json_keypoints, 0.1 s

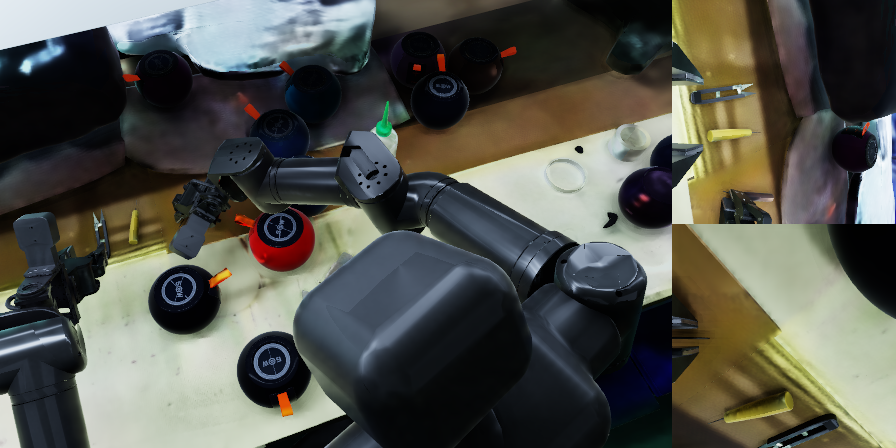R 660 0 20, 47 30 -83, 70 45 55, 13. L 626 189 149, 67 -42 -61, -53 -85 0, 45. Camera 5 133 1020, 38 -32 -87, -64 -77 0
{"right": {"points": [603.6, -35.9, 120.3, 647.8, -7.7, 11.1, 671.3, 7.2, 29.6]}, "left": {"points": [544.9, 239.1, 222.5, 608.4, 161.7, 148.9, 642.6, 216.4, 149.1]}}

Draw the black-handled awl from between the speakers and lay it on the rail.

{"right": {"points": [603.3, -36.1, 120.1, 646.3, -8.6, 9.9, 672.3, 7.9, 30.4]}, "left": {"points": [544.9, 239.2, 222.4, 608.2, 161.3, 148.9, 642.9, 216.8, 149.1]}}
